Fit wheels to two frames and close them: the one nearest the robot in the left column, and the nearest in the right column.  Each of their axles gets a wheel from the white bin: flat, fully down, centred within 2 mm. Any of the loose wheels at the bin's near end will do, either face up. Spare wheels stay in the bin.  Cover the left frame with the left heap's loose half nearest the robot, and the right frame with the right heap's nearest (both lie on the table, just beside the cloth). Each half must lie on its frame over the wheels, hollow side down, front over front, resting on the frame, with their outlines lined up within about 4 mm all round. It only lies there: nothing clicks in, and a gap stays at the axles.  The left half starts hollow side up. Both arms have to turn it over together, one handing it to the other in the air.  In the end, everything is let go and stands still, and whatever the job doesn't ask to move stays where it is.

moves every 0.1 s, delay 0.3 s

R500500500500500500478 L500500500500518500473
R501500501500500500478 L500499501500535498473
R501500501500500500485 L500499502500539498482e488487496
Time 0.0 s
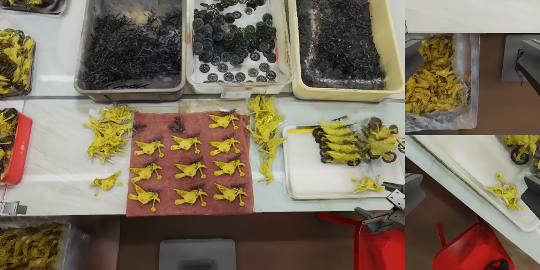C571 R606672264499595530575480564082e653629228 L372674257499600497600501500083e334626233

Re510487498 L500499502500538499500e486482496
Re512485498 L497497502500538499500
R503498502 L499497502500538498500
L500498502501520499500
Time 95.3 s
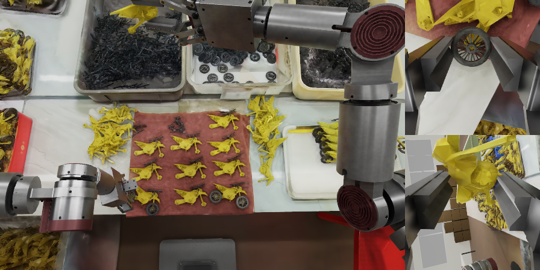C571 R471591338412529538525596485039e563606257 L441704268498600497533497406035e381602260

hold
L500502500
L500502500
L500502500
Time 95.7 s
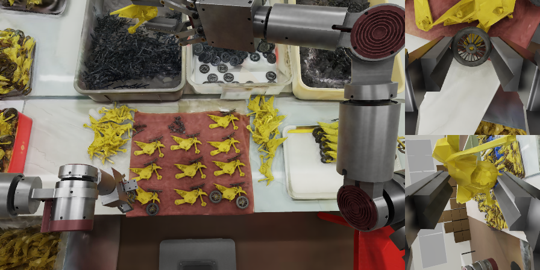C571 R471591338412529538525596485039e563606257 L441705268498600497533497406035e381602260

hold
hold
hold
hold
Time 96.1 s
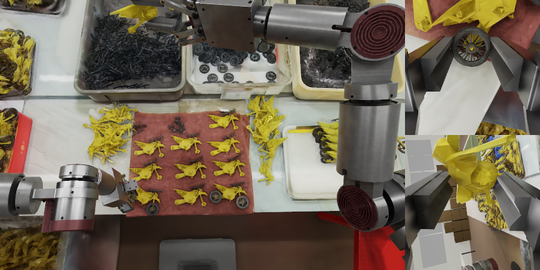C571 R471591338412529538525596485039e563606257 L441706268498600497533497406035e381602260

L500500500500500500517
L500500500500500500517
L500500500500500500512
L500499500
L500498500
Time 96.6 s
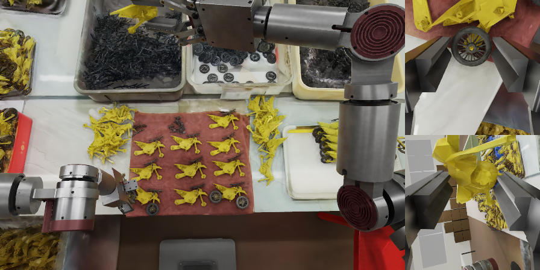C571 R471591338412529538525596485039e563606257 L441706268498600497533497406045e381603260

L500496500
L500490500
L500485500
L500479501
L500474501
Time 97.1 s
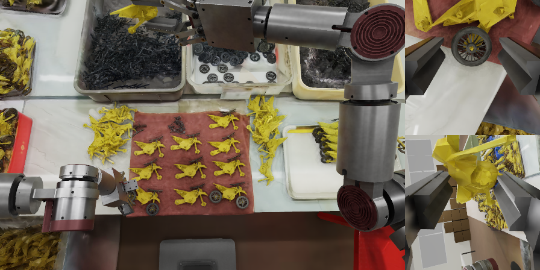C571 R471591338412529538525596485039e563606257 L441705268498600497533497406051e381602260

L500484502
L500495501
hold
hold
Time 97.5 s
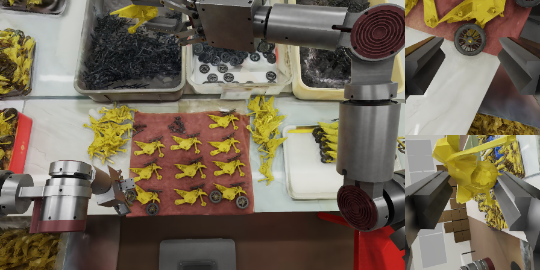C571 R471591338412529538525596485039e563606257 L441697269498600497533497406051e381598261

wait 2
L500500500499500499500e498501500
L500500499498501498500e495503500
L499501498496502497500e491505499
L498501497493503495500e487507498
L497501496492503493500e482509497
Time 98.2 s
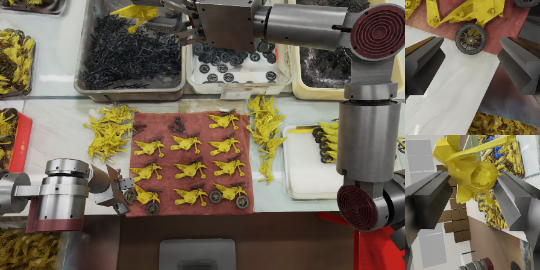C571 R471591338412529538525596485039e563606257 L441696269499600496532497405051e380598261

L496500497491503491500e478511496
L496499498491504489500e476512495
L496498499491503488500e474513493
L495496502492503486500e473513492
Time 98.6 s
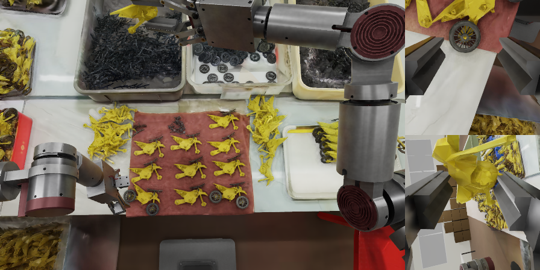C571 R471591338412529538525596485039e563606257 L440696267505599488527487405051e375600260

L494495504494503485500e471513490
L492493507495502484500e471512489
L492492509497501484500e472511488
L491491512499500484500e474509487
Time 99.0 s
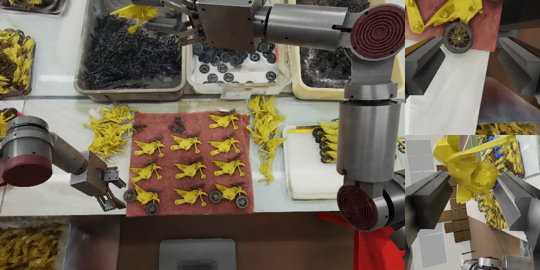C571 R471591338412529538525596485039e563606257 L439695267521594475515472405051e365605258

L489491513500500485500e476508487
L488491513501500487500e480507488
L490492513502500489500e483505489
L491493511502499491500e485504491
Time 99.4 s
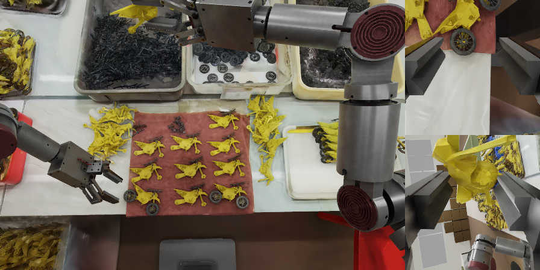C571 R471591338412529538525596485039e563606257 L436691271544585470502466406051e353609252

L492495509502499493500e488503492
L495497506502499496500e492501495
L498499503e496500498
hold
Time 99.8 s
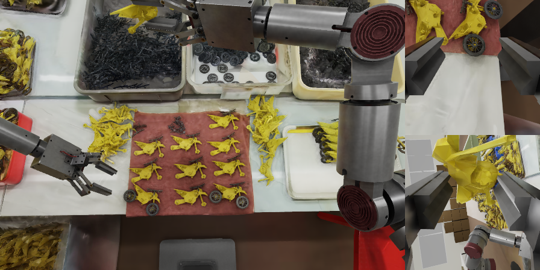C571 R471591338412529538525596485039e563606257 L432687276557578473497469405051e347611248

hold
hold
hold
R499500500e500498500
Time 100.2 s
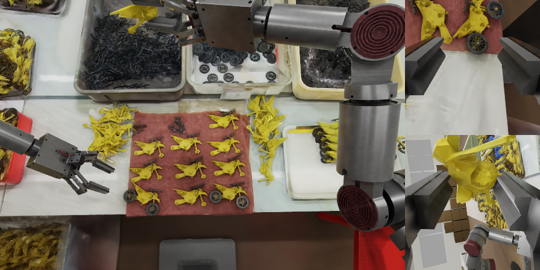C571 R471591339412529538525596485039e563606257 L431687277559577474497470405051e345612247

R498502499502499498490e500498500
R497504498504498496490e500499500
R496506497505498496490e499500499
R494508496507497495490e499502499
R492512494509496493490e499502499
R491513493511495491490e498502498
R490516492512495490490e498503498
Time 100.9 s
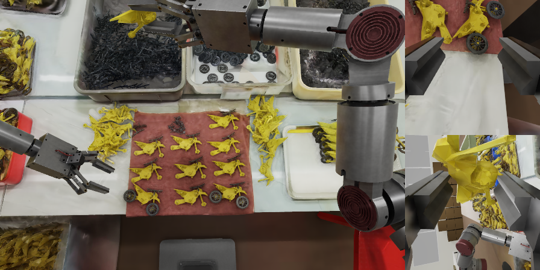C571 R470593338413531537530595492039e563606257 L431687277559577474497470405051e345612247

R489516491513494490490e498504498
R488518490515492489490e498504498
R488520490516492488490e498504497
R488521489517491487490e498504497
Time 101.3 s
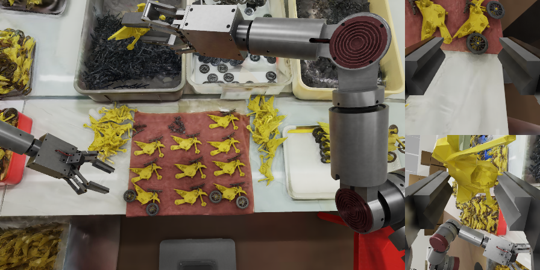C571 R466599335414536537542590511039e563607256 L431687277559577474497470405051e345612247

R487524487518490486490e497504497
R487524486519489485490e497505497
R486526486520488485490e498505497
R486526485521487485490e498505497
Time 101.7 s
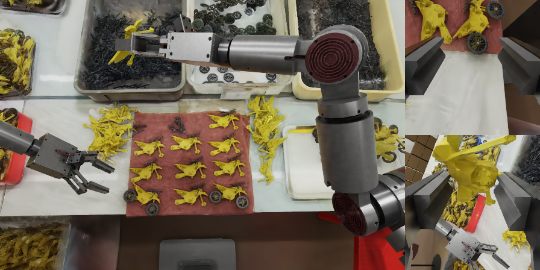C571 R462606331416541536553577536039e562609255 L431687277559577474497470405051e345612247

R488527484521486484490e498506496
R488528483522485483490e497505496
R488529483523484483490e498506496
R488530482523483483490e499506496
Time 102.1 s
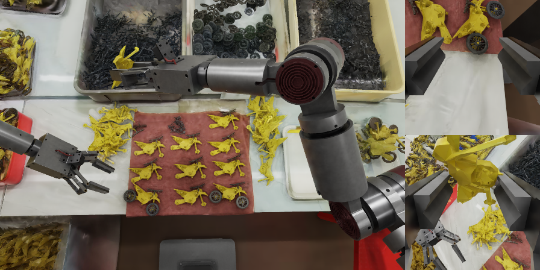C571 R456619324421550535557543569039e561611254 L431687277559577474497470405051e345612247

R490530482523482483490e499506496
R490530481523481483490e498507496
R491530481523481483490e499506496
R492530480523480483490e499506496
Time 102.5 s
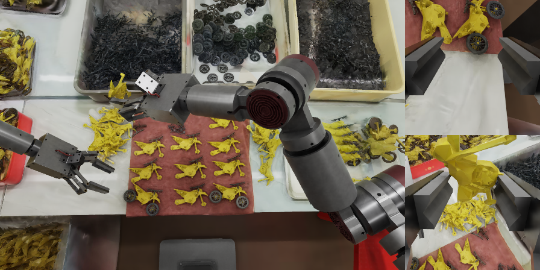C571 R452629318425556534546506589039e561613252 L431687277559577474497470405051e345612247

R493530480523479483490e499506496
R493530480523479483490e499506496
R494530480523478483490e499506496
R495530479523477483490e500506496
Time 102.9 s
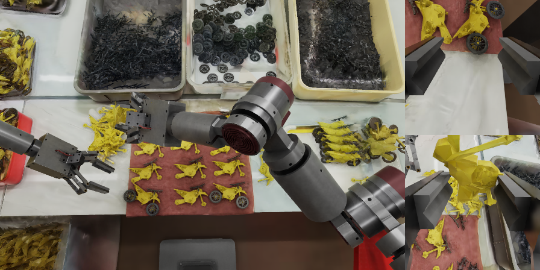C571 R448644309431563534508460591039e560616251 L431687277559577474497470405051e345612247

R496530480522478484490e500506497
R497530480522477484490e500506497
R498528480521477484490e500505497
R498528480521477484490e499505497
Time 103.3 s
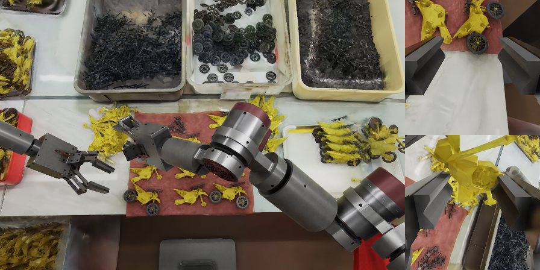C571 R446657301435568535466434567039e560619249 L431687277559577474497470405051e345612247

R499527480520477485490e499505497
R500526481519477485490e500505497
R501526482519477485490e500504497
R501524482518478486490e500504498
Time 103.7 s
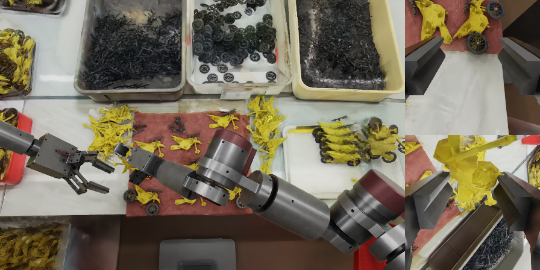C571 R446669292440571536433431525039e560621248 L431687277559577474497470405051e345612247

R502524482517478487490e501504498
R501522483516479488490e501504498
R502521485516480488490e500504498
R503520484515480489490e500503498
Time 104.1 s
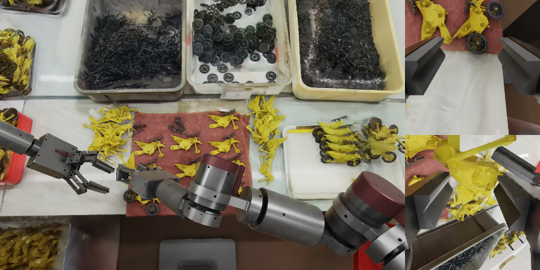C571 R447679285443574536418447480039e560623247 L431687277559577474497470405051e345612247

R503518485513482490490e501503499
R503517487513483490490e500503498
R503516488512484491490e499502498
R503514489510485492490e500502499
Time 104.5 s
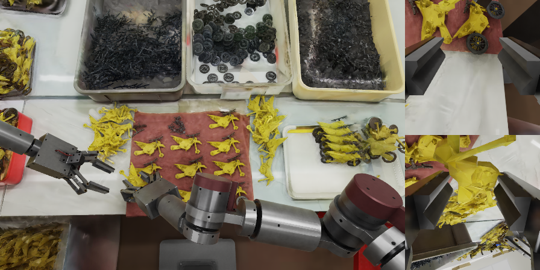C571 R448688278445575536422470445039e561624246 L431687277559577474497470405051e345612247

R503513490509487492490e500502499
R503512491509489493490e499502498
R502509492508490495490e500502499
R502508494506491496490e501501500
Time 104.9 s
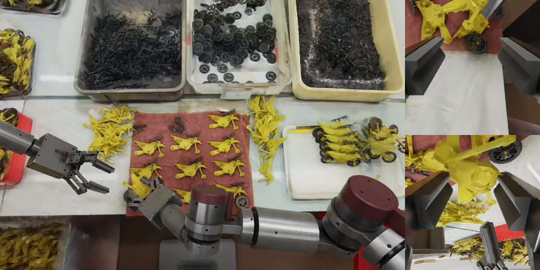C571 R449695274446576536436491424039e561625246 L431687277559577474497470405051e345612247

R502506495504493496490e500501500
R501504497503495497490e499501499
R500503498502498499490e500500500
Re500500500
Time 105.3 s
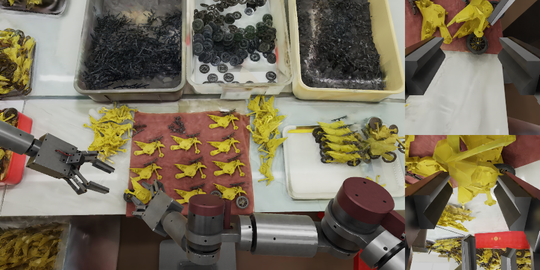C571 R450698271447576537446503416039e561626245 L431687277559577474497470405051e345612247

hold
hold
hold
hold
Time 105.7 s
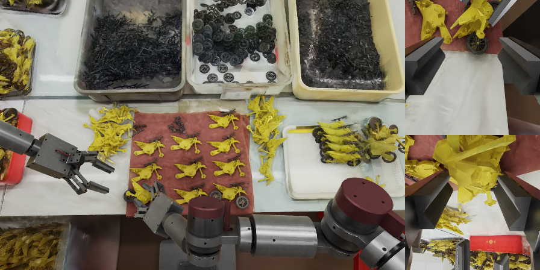C571 R451700270447577537450507414039e561626245 L431687277559577474497470405051e345612247

R500502498e500501500
R499508495500499500490e500504498
R499510494e500505497
R500506496e500503498
R500502499
hold
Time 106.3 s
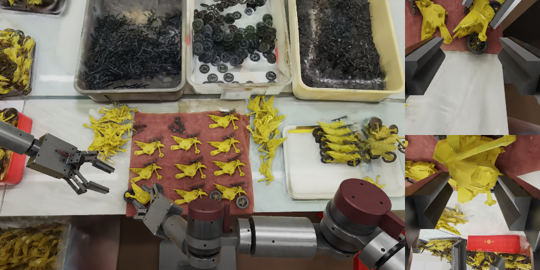C571 R450701268447576536451507413039e561626245 L431687277559577474497470405051e345612247

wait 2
R500501500
R500502500
R500502500
R500503500500499500490
R500503500
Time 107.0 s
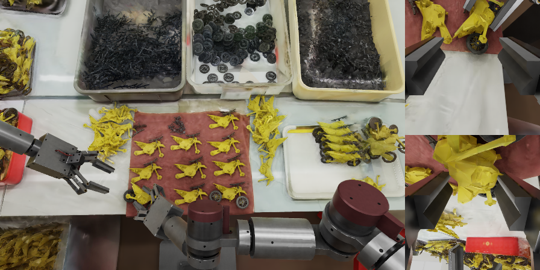C571 R450702268447576536451507413039e561627244 L431687277559577474497470405051e345612247

R501503501e499495503
Re499494503
hold
hold
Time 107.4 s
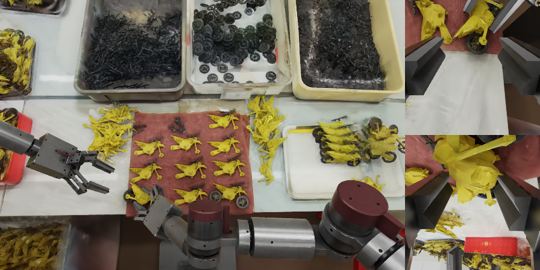C571 R450703268446576536452507413039e561628244 L431687277559577474497470405051e345612247

hold
hold
R500499501
R500498501
R500498501
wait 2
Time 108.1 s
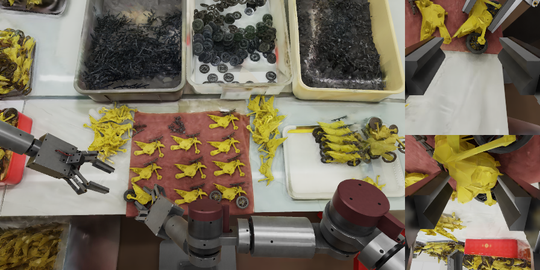C571 R450704268446576536452507413039e561626245 L431687277559577474497470405051e345612247

hold
R500500501
R500500501
hold
hold
hold
hold
R501500501
R501500502500501500490
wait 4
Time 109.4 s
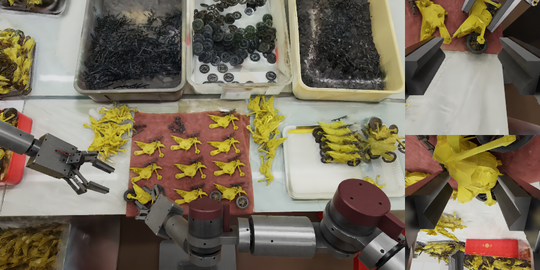C571 R451704268446576536452507413039e561626245 L431687277559577474497470405051e345612247

R500500500500500500514
R500500500500500500511
R500500500500500500507
hold
R500498500
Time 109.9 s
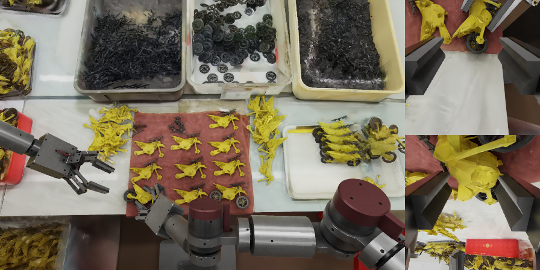C571 R451704268446576536451507413045e561626245 L431687277559577474497470405051e345612247

R500496500
R500487500
R500478500
R500465501
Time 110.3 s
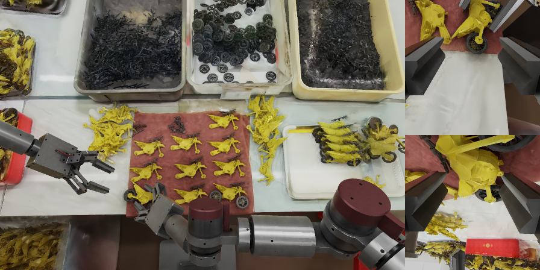C571 R451703269447576536451507413049e561625245 L431687277559577474497470405051e345612247

R500456501
R500453502
R500456502e497471509
R500475502e498481505
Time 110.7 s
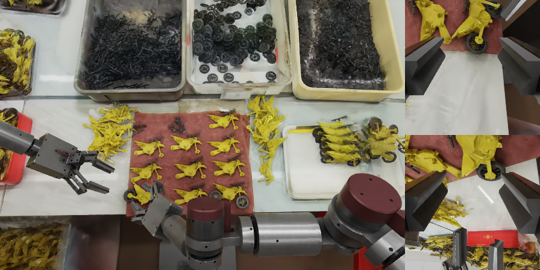C571 R451692268447577536451507413049e561621248 L431687277559577474497470405051e345612247

R499491502
hold
hold
R501500500e500500500
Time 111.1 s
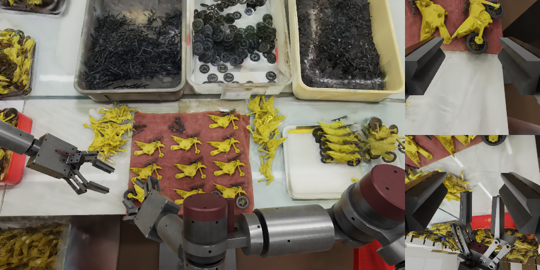C571 R450678269446576536451507413049e560612251 L431687277559577474497470405051e345612247

R502501501498502500500e500500500
R503502503497504500500e500500500
R505502503497505501500e502500501
R506502504496507502500e503501502
R508504506494509502500e504501502
R510504507493510502500e505502502
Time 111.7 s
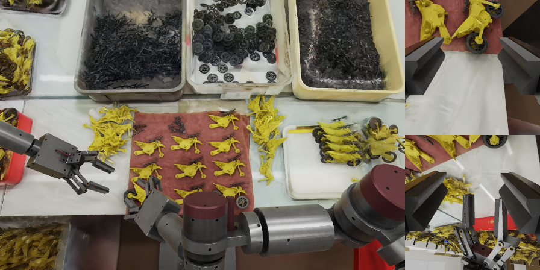C571 R451678270447577536448505415049e561612251 L431687277559577474497470405051e345612247

R512504508493512503500e505502502
R513505509492514503500e506502503
R514506510491514503500e506502503
R515506510490516504500e507502503
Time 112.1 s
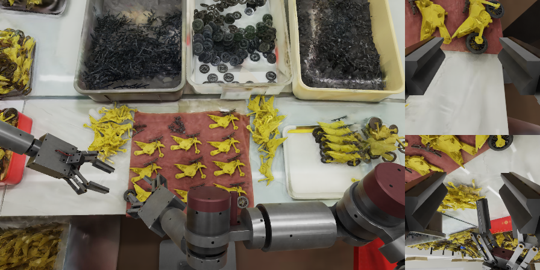C571 R455680272450578537436495423049e562612252 L431687277559577474497470405051e345612247

R517507512489518504500e508502503
R518507511489519504500e507503503
R519507511489520504500e508503503
R520507511489521504500e509503503
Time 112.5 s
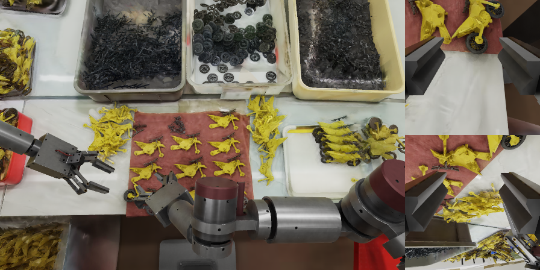C571 R460682276454581536421481442049e565613253 L431687277559577474497470405051e345612247

R521507511489522505500e510503503
R523508511488524505500e511503504
R524509512488524505500e511503504
R525508511488525505500e511503504
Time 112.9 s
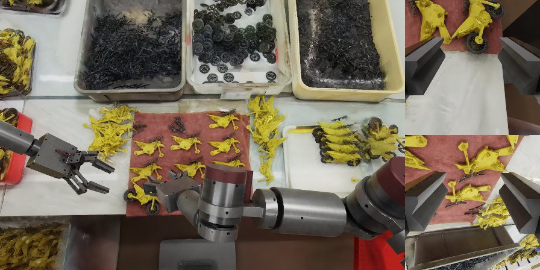C571 R467684280459584536410469469049e567614254 L431687277559577474497470405051e345612247

R526508510489526505500e511503503
R525508510489527505500e511503503
R527508510488528505500e511503503
R527508508488528505500e512503503
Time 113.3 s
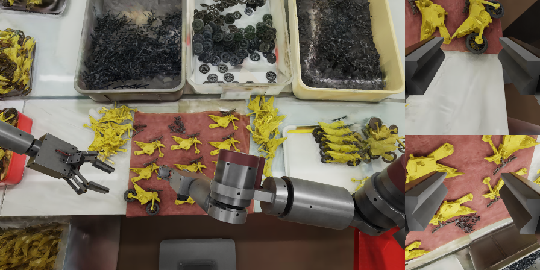C571 R478688286467588534410459517049e572615255 L431687277559577474497470405051e345612247

R528508508489529505500e513503503
R528508508489529505500e513503503
R529507507489529504500e513503503
R529507506490530504500e512503502
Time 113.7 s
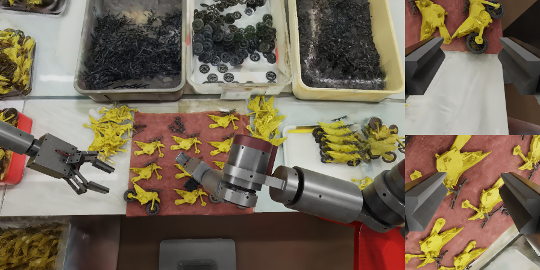C571 R489691289473591531431459560049e576616257 L431687277559577474497470405051e345612247

R529507506491530504500e513503502
R528506505491529504500e513503502
R528506504491530504500e513502502
R528506503491530503500e512502502
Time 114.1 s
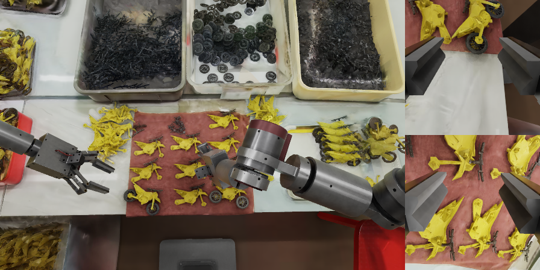C571 R501694292480594527469468589049e581617258 L431687277559577474497470405051e345612247

R528505503492529503500e512502501
R527504502492529503500e513502501
R528504502492529502500e512502501
R526504501493528502500e511502501
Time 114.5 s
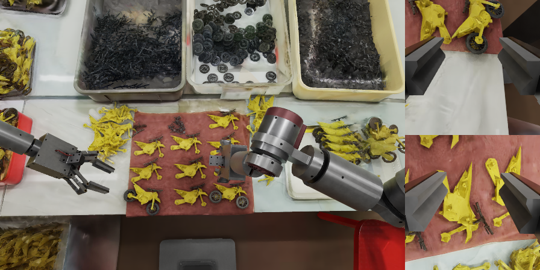C571 R512697294486597522514480597049e586618258 L431687277559577474497470405051e345612247

R525504500494528502500e512502501
R525503500494527501500e511501501
R524502500494527501500e510501500
R523502499495526501500e511501500
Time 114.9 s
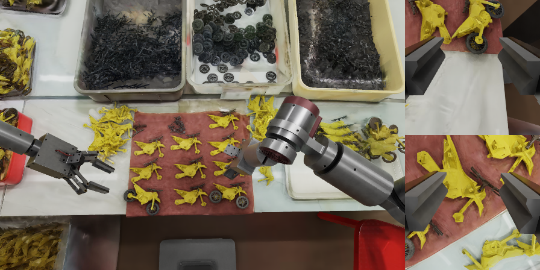C571 R523698294490598516556492583049e591619259 L431687277559577474497470405051e345612247

R522502499495524500500e510501500
R521501499495523500500e509501500
R519501498496522500500e510501500
R519501498497521500500e510501500
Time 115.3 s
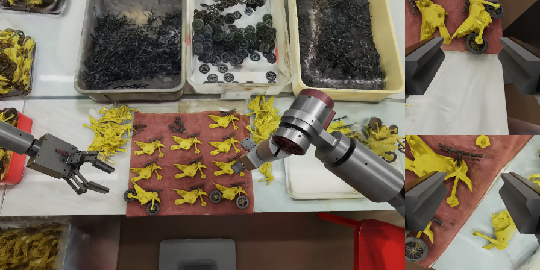C571 R531699294494599512582498558049e595620259 L431687277559577474497470405051e345612247

R517500498497520500500e509501500
R516501498497519500500e508501500
R515500498497517500500e507500500
R514500498497515499500e506500500
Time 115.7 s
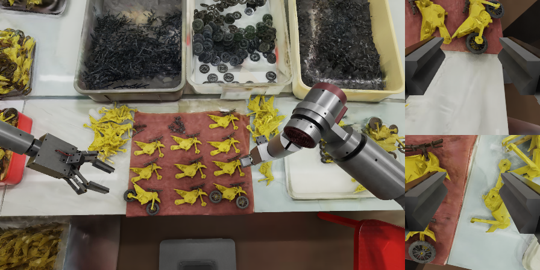C571 R540699293497600506597501522049e598620259 L431687277559577474497470405051e345612247

R512500499497514499500e505500500
R510500499498512500500e505500500
R509500498499511500500e506501499
R508500498499509499500e504501499
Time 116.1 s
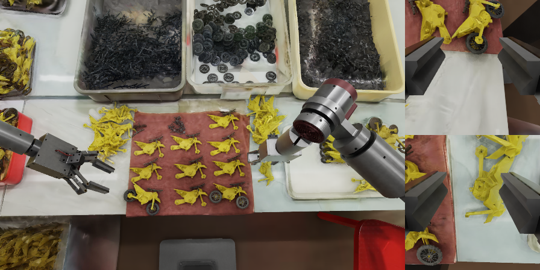C571 R546699293499600503600501497049e601620259 L431687277559577474497470405051e345612247

R506500499499507499500e502500500
R504500500499504500500e502500500
R503500500e502500500
Re501500500
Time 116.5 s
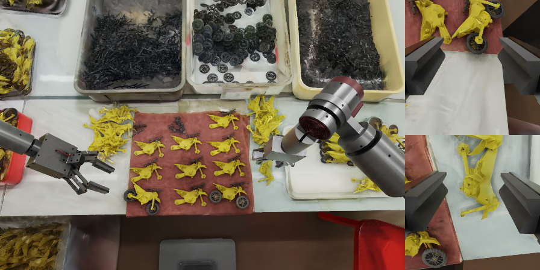C571 R550699292500600501598500482049e603620259 L431687277559577474497470405051e345612247

hold
hold
hold
hold
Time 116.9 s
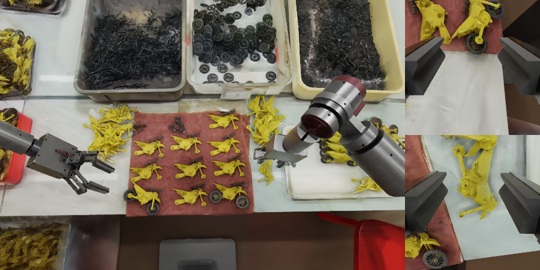C571 R550699292500600500598500479049e603620259 L431687277559577474497470405051e345612247

R500508498500502500500e501503498
R501525496e503510495
R502529495500502500500e504511495
R502516495e502506497
R501503499
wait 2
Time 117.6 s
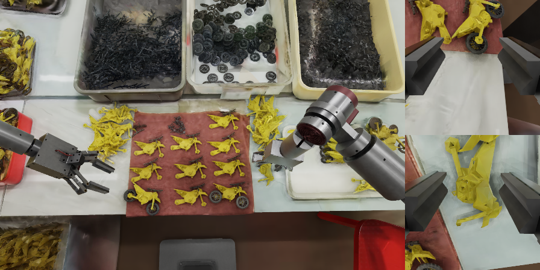C571 R551707290500600500597500477049e605623257 L431687277559577474497470405051e345612247

hold
R500501500
R500502501
R499503501
R499503500
R500503500
R500503500500499500500
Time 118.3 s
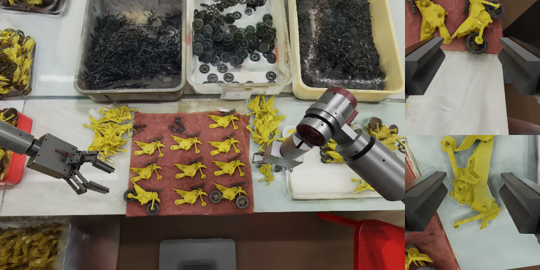C571 R551708290500600500597500476049e605623257 L431687277559577474497470405051e345612247

R499502500
R499502501
R499502501
hold
